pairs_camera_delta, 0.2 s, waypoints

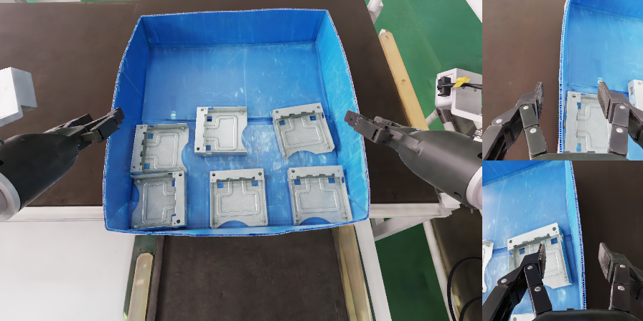R 233 -79 497, -21 -44 87, 95 12 29, 59. L -257 -82 489, 9 -49 87, 97 -14 -18, 61. Camera 780, 1 -46 -89

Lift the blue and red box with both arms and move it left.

R: position x=+3 y=+3 z=+24 rotation rx=+0.1 ry=-0.1 rz=+0.6 grip=-13 | L: position x=+1 y=+5 z=+27 rotation rx=-0.5 ry=+0.0 rz=+0.0 grip=-14
